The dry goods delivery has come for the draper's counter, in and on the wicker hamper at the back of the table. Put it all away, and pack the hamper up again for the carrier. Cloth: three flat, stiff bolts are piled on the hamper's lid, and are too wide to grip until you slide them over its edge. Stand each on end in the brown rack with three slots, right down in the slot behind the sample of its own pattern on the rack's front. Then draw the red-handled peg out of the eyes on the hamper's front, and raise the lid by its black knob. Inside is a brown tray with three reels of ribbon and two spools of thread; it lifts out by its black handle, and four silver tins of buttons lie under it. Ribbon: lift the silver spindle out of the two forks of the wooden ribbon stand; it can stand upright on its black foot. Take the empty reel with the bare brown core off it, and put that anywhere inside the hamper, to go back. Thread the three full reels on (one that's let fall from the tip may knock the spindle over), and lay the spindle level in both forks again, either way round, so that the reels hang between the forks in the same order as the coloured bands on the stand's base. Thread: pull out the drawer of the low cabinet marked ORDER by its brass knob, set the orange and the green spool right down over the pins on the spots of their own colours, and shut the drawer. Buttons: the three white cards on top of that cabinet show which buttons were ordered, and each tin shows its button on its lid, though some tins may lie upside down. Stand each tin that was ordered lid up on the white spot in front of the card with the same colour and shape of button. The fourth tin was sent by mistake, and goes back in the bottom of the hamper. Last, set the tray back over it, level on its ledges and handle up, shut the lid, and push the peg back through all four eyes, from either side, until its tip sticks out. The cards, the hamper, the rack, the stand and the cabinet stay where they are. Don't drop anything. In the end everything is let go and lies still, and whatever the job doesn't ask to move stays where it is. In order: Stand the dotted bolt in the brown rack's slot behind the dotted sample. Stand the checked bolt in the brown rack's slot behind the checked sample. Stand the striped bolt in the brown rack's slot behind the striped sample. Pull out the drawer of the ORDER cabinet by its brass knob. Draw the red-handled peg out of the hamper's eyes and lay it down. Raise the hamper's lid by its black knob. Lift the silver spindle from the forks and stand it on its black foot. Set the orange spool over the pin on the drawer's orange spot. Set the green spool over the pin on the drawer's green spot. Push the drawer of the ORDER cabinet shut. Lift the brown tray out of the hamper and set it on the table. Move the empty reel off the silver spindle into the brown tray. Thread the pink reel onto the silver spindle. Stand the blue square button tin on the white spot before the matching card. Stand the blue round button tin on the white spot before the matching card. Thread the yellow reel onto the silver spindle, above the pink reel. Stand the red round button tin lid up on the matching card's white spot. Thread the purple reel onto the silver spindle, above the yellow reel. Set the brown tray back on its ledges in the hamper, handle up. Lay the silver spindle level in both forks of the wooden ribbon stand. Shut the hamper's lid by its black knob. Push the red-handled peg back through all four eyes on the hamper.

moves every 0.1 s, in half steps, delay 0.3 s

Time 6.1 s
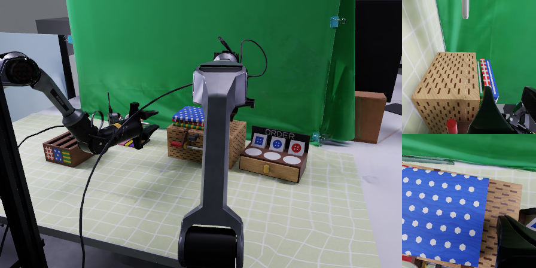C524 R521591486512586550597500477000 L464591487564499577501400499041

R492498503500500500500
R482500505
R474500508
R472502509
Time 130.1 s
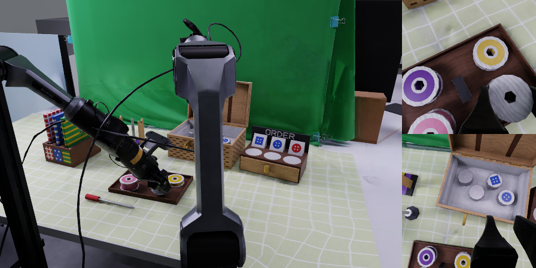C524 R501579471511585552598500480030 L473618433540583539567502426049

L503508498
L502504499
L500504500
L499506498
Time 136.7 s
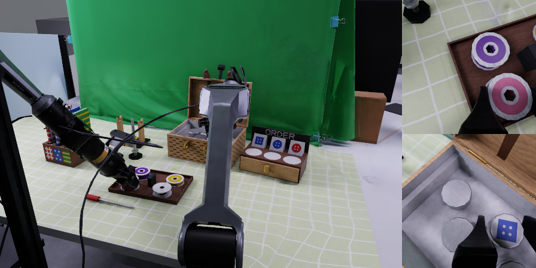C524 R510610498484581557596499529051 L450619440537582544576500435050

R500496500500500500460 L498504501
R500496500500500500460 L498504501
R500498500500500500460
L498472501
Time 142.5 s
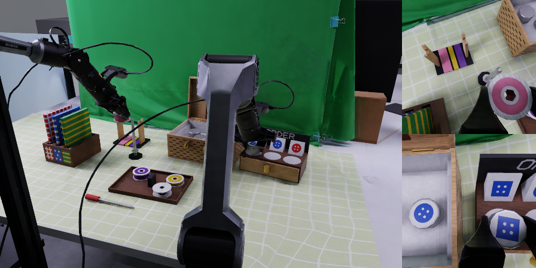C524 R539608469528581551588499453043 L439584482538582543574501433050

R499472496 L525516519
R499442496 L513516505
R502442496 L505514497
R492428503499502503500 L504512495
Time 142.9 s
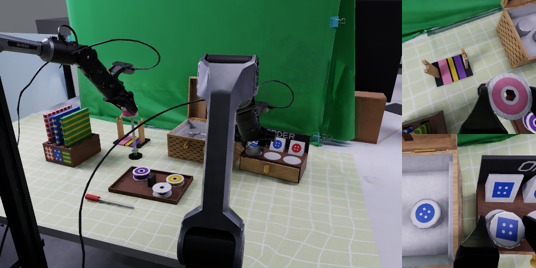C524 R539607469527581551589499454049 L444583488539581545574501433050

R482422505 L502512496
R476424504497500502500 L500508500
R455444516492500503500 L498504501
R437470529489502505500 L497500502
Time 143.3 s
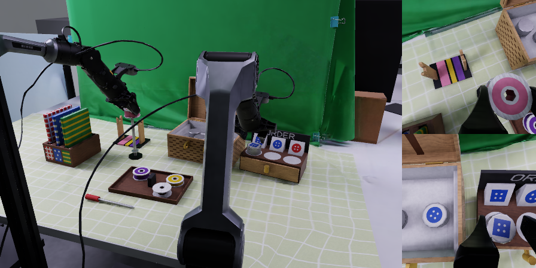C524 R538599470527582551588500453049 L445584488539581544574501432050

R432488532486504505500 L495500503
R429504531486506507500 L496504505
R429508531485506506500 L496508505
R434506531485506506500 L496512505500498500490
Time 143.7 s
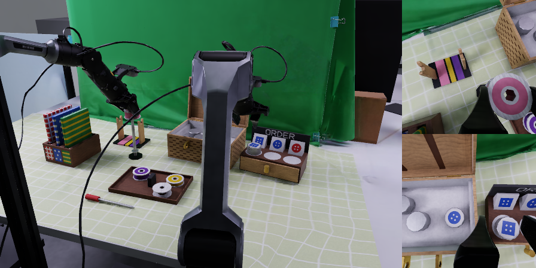C524 R531590474525583550589500454049 L445585488538582543574501432050

R455504519488506503500 L496510505
R474520508492504503500 L496510505
R483532504494504502500 L496510505
R489538505 L496510505
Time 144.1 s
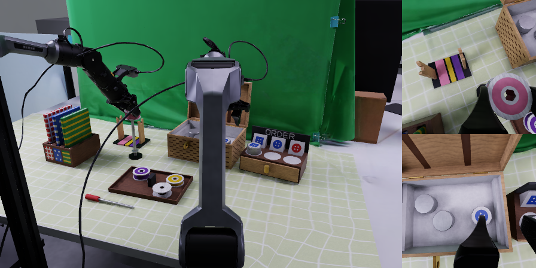C524 R519591481523587543588500452049 L445586488538582543573501432050

R490536507 L497510507
R488528508 L497508507
R490524507 L495508506
R493522505 L495508506
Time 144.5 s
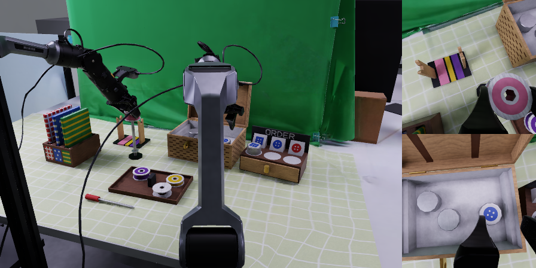C524 R516595481523589540587500451049 L445586487538582543573501432050

R493522505 L496508505
R496518501 L496508505
R500512500 L496512505
R506508498 L496516505
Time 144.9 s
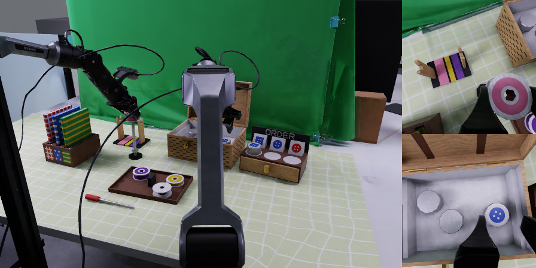C524 R515599483523589540587500451049 L445587487538582543573501432050

R506506498 L496516505
R504506499 L496510505
R503504498 L496506505
R503504498 L496504505
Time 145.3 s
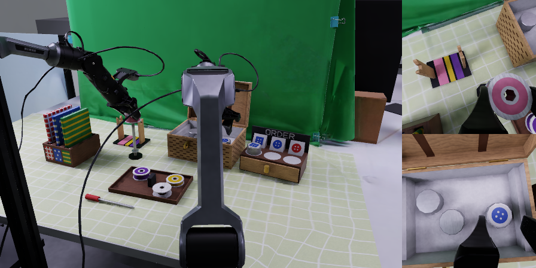C524 R514600483523589541587500451049 L445588487538582543573501432050

R503504498 L496504505
R503504498 L496504505
R503504498 L496504505
R502504499 L498502504
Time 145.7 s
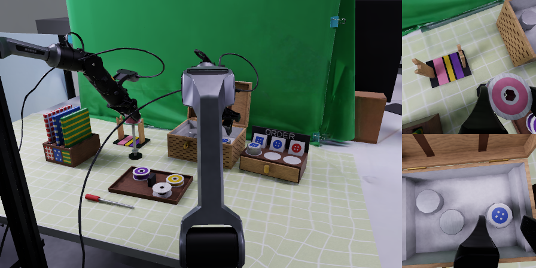C524 R514600483523589541587501451049 L445589487538582542573501432050

hold
hold
hold
hold
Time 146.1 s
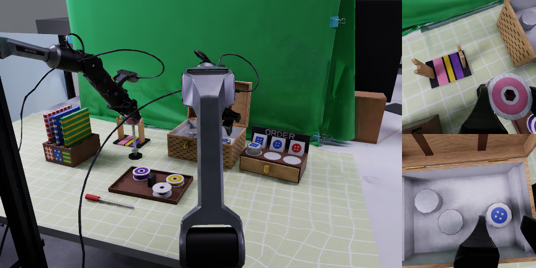C524 R515600483523589540587500451049 L446589488538582543573501432050

hold
R513522508498502501504 L498520501
R526544516498504501500 L497538502
R525538515 L498554504
R518516512 L499558503
R511494509 L501556502
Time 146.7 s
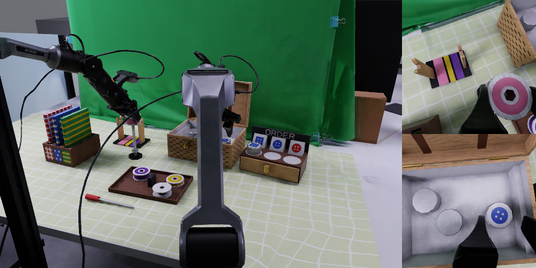C524 R515603483523589539587499451051 L445591488538582543574501432050

R507490507 L502554503
R507500507 L502554503
R507512507 L502554503
R506524505 L501556502
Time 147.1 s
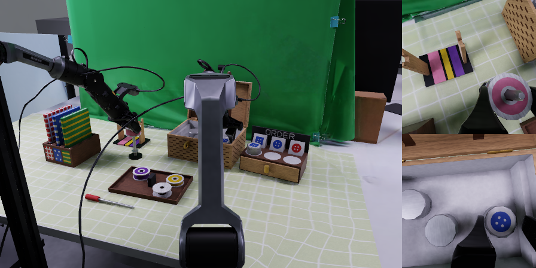C524 R517608484523590537587498450052 L445600488538582543574501432050

R504534502 L501556502
R503530498 L501536502
R505520497 L501516502
R504512495 L501500502502498499515
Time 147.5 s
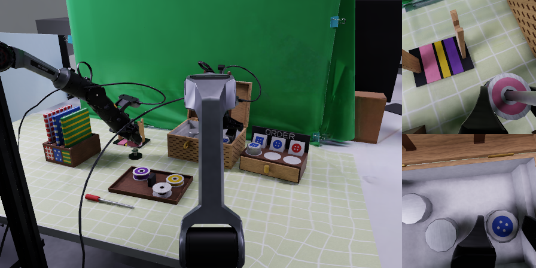C524 R517609485523589540586500450052 L445610488538582543574501432050

R505510494 L501498502502498499515
R505510494 L500498500500500500513
R505510494
R505510494
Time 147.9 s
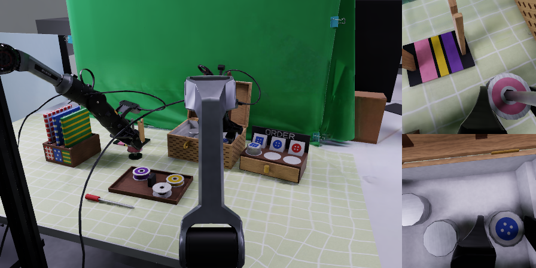C524 R517611485523589540586501450052 L445614488538582543574501433056

R505510494
R504508495
R504506495497500499460
R504506495497500499460 L501500497
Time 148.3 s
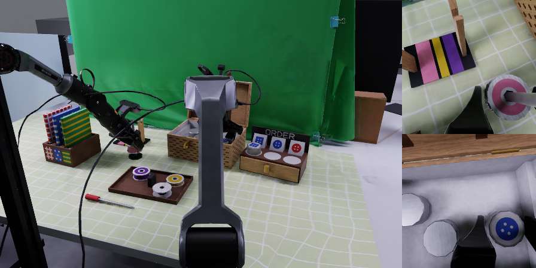C524 R517611485523588541586501450052 L445614489538582544574502432063

R501502497500500500460 L490476482
R501502497500500500460 L480452468
R502502499500500500460 L477446467
R501502497 L497446453500504500500
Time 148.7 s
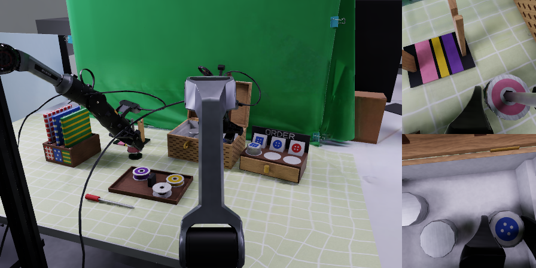C524 R517612485523589540586500450043 L445613488538582543574502432063

L517454437500508500500
L521466439498510501500
R498480497 L534482440500512500500
R495458496 L547494441500512500500
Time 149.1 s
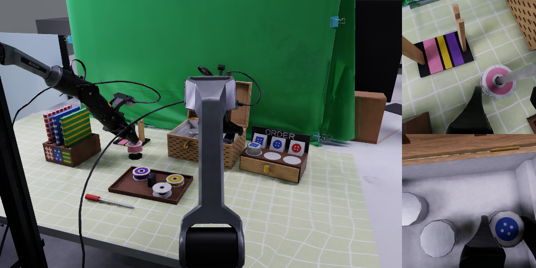C524 R517612485523589540587500450043 L442606483538582543573501432063

R493442497 L553500439500512500500
R485418496501498502490 L559498438501514502500
R476396497506496501490 L561500436501514502500
R470386499508496502490 L559500440501514502500
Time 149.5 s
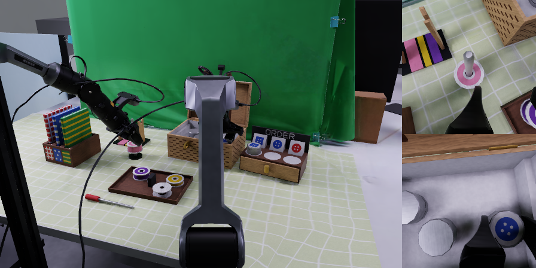C524 R518611484524589538586499449043 L449603473541582540569500428063

R481380496511496502490 L561502441501514502500
R490380492513496501490 L561504441501514502500
R493386490511496502490 L560504442501514502500
R519412485514496503490 L560502442501514502500
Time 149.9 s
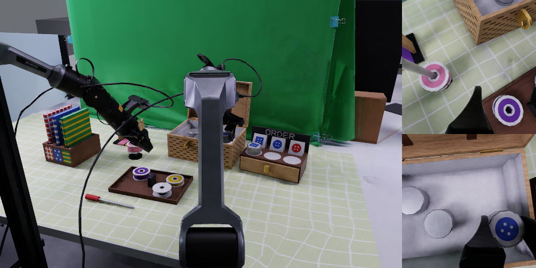C524 R518603481524591534586496449043 L458603463544582536563501422063

R544436479514494503490 L560502442501514502500
R565456475513494501490 L560502442501514502500
R545464491513494501490 L542502462502508499500
R542464493514494500490 L533520470502506499500
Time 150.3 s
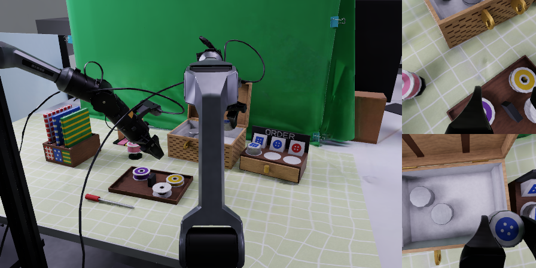C524 R520592477524591534586497449043 L468603453546582533557501418063

R545462491516492499490 L531538474502506499500
R556460486516492499490 L537550470502508499500
R543460495516494499490 L532538476503508498500
R545462495516494499490 L521520485502506496500
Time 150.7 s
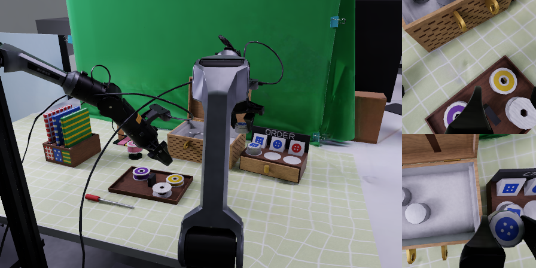C524 R530593471523591533586497450043 L474605446547583530553501415063

R549464493516492499490 L513504494
R561468487516492499490 L508500497
R544464497516494499490 L505502497
R529488504515496497490 L505504497
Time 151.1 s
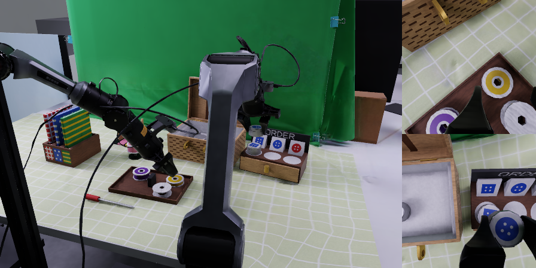C524 R540593466522591534587497451043 L477611443548583529550501414063

R518510512513496498490 L505502497
R516522513513494498490 L503502498
R514512517513496498490
R509512520515496497490 L500502500
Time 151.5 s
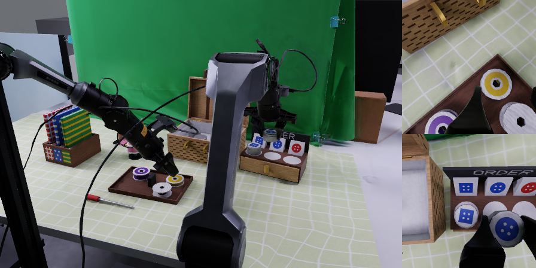C524 R549596461521591534588498452043 L478611443549582529550501413063

R503508522514496495490 L499502503
R500506524514496495490 L498500504
R501500526512496497490 L497500507501498502500
R501488526512498497490 L497500507
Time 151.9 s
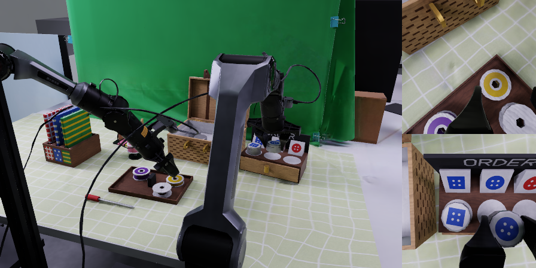C524 R551603459521591535588498453043 L478611443550582529549501413063

R501486526512498497490 L498500504
R498486526512498497490 L498500504
R498488526512498497490
R500490524512498497490
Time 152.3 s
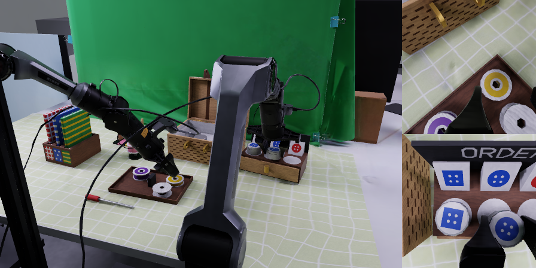C524 R552608459520591535588498453043 L478611443550582529549501413063

R499496523511498498490
R498496521511498498490
R496496519509500499490
R497494517506500498490
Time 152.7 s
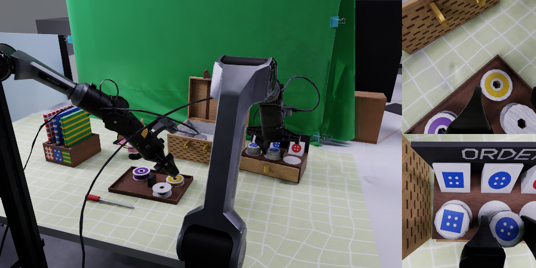C524 R552608460521590537588499453043 L478611443550582530550501413063

R496494515
R495496513
R495496513
R495494513
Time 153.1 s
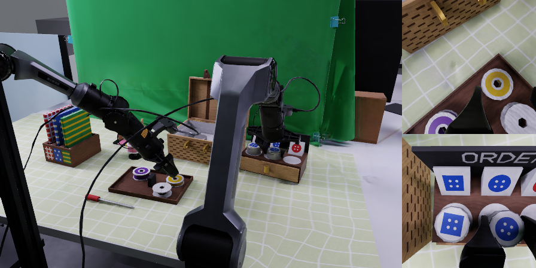C524 R552608460522590539588499453043 L478611443549582530550502413063

R494496512
R497496509
R496496508
R496496508
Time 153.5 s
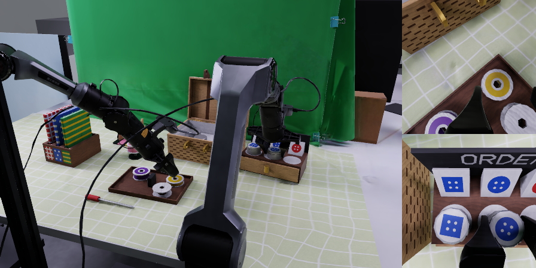C524 R553608461522589539588499453043 L478611443549582530550502413063

R496496505
R498496504
R498496501
R498496501
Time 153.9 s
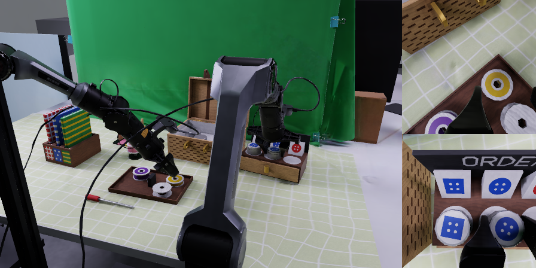C524 R552608462522589540588499453043 L478611443549582530550502413063

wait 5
R500498500501500502514 L506518508
R500498500501500502506 L514538517499498498500
R500498500500500500505 L520554518
L523558516
R502468499 L518536509
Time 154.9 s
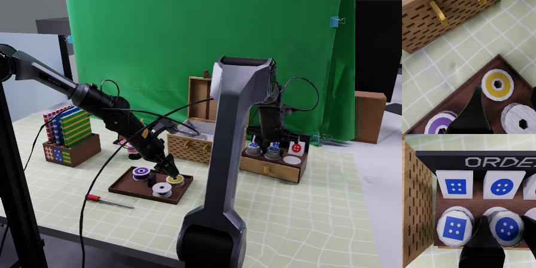C524 R552608462522589540588499453047 L478613444548582530550502413063

R501438497 L515514504
R499442496501500502500 L511496502
R487430499501496502500 L509496499
R476424504501492502500 L509494499
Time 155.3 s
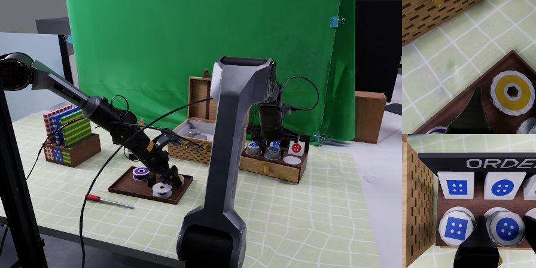C524 R552607462522589540588499453049 L480622446547583530551502414063

R475422505500490500500 L507496500
R453444516500486500500 L505498497
R435470525500482500500 L504500492
R426488529498480501500 L502502492500502500500
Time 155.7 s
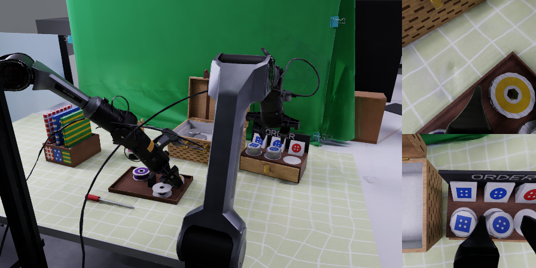C524 R550597463520589540589500455049 L480622446548582530551502414063

R421494533498478501500 L498504494499502503460
R422498534497480499500 L498504494499502503460
R423502533497480499500 L498504497499502503460
R422502534497480499500 L498504497498500501460
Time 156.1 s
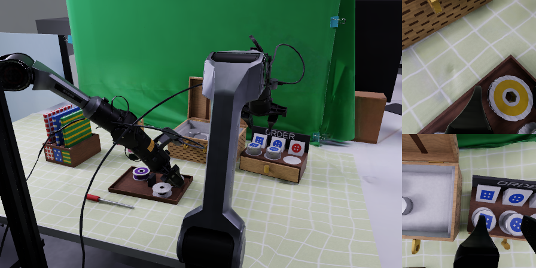C524 R540591468516589543593500464049 L481621446549582530551501414056

R423502533500480500500 L498504497498500501460
R425502532500480500500 L498504497
R423500533498480501500 L498504497
R422500534498480501500 L498502497
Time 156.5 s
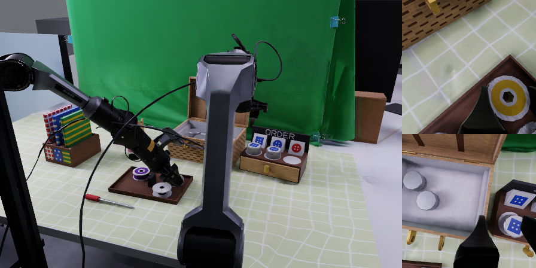C524 R527591474511589544597500475049 L481621446549582530550501413050

R423500533497480499500 L498502497
R423502533497480499500 L496474498
R423504533497478499500 L495446496
R425504532497480499500 L493428497
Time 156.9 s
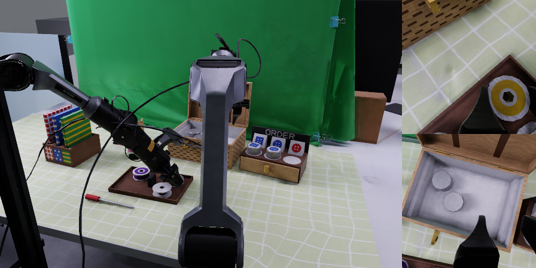C524 R514591481506589546599500486049 L481621446549582530550501413050

R439530525500484500500 L481414511502496499490
R455556519500488500500 L465414524501494497490
R468570517500490500500 L455424531502492499490
R482552512500494500500 L442438542502488499490
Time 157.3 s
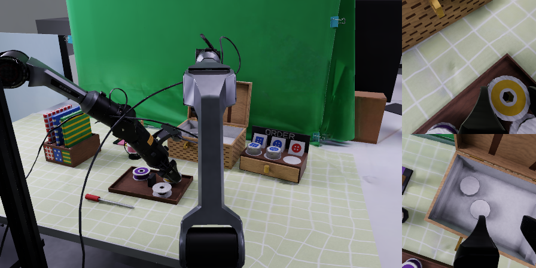C524 R502591487501589546600500498049 L480616445547583529550501414050

R493530505 L431452548500486500490
R499508503 L426458551500486500490
R501502502 L426458551502486499490
L426458551502486499490
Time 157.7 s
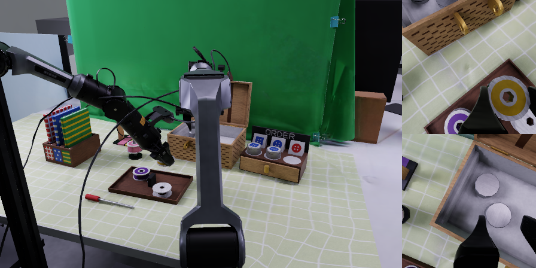C524 R496600489499589545600500503049 L474606450547583531554501416050

L426456548502486499490
R504500499 L426458548502486499490
R507500500 L426458548502486499490
R510498500501502497500 L426458548502486499490
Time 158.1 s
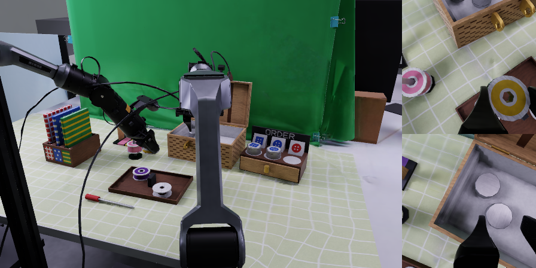C524 R496601489499589545600500503049 L462600458544583534560501420050

R509498499 L426456548502486499490
R509498499 L431458545502488499490
R507498500 L440462539502490499490
R507496500 L449466532502492499490
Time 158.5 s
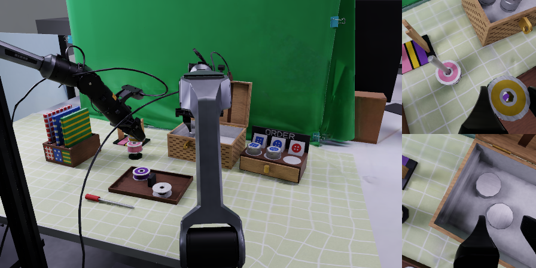C524 R496601489498589545600500504049 L451595466542583538566501425050

R507496500 L468474520502494499490
R506496501 L479476519
R504498499 L484476523503496498490
R503496501 L488474525503496498490
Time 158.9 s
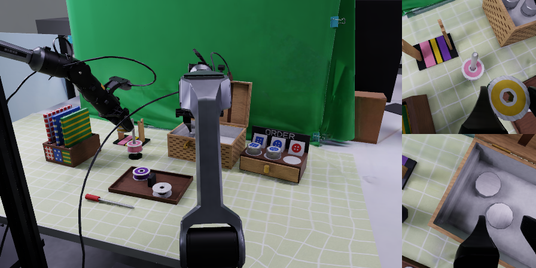C524 R496601489499589545600500504049 L442591473539583540570501429050

L489476527503494498490
L491480523
L490486521
L490490521500496500490
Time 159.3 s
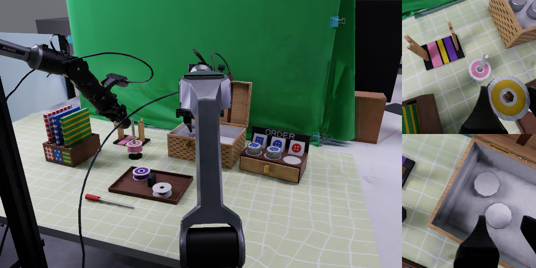C524 R497601489499589545600499503049 L440589476539583541571501430050

L492490520
L494492516
L495494511
L496494505
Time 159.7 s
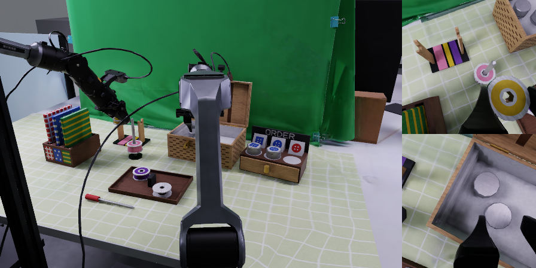C524 R497601489499589545600499503049 L439587479539582542573501431050

L498496504
L498496504
L498494504
L498496504
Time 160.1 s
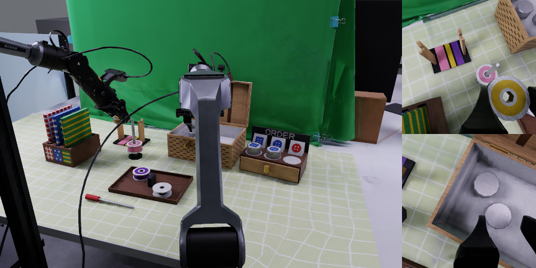C524 R497601489499589546600499503049 L439587480538582542573501432050

L498496504
hold
hold
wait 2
L510500510
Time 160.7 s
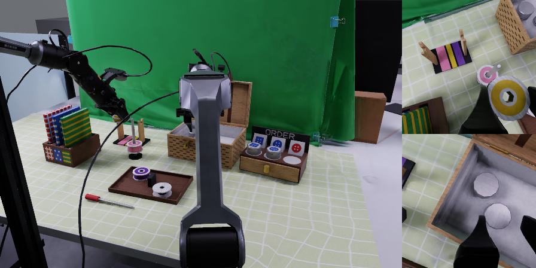C524 R497601489499589546600499503049 L438586480538582542573501432050

L518500522
L525500529
L524502532
L523502530
L521502527
L518502519
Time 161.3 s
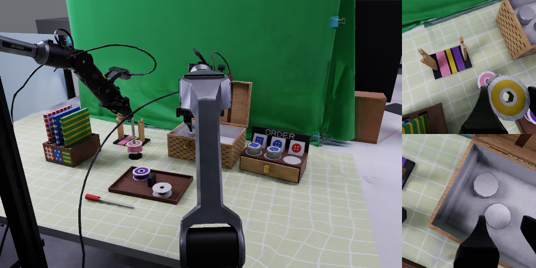C524 R497601489499589546600499503049 L441586484538582542573501432050

L510500510
L504500502
hold
hold
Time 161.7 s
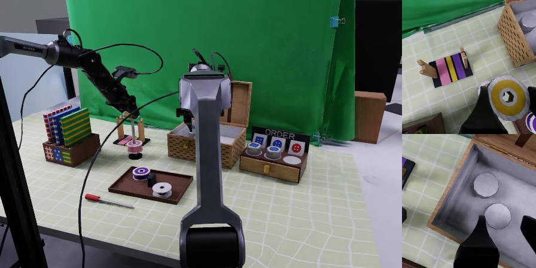C524 R497601489499589546600499503049 L445587488538582542574501432050

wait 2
L502506499502500499490
L501512502
L501512502
L501516502
L501518502
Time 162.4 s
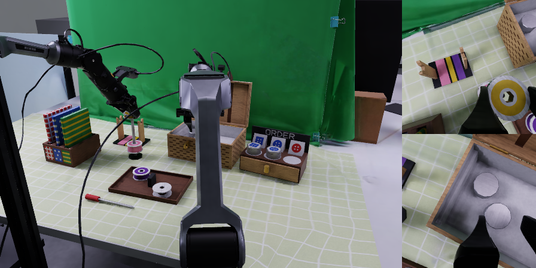C524 R497601489499589546600499503049 L445587488538582542573501432050

L501522502
L501522502
L501516502
L501510502
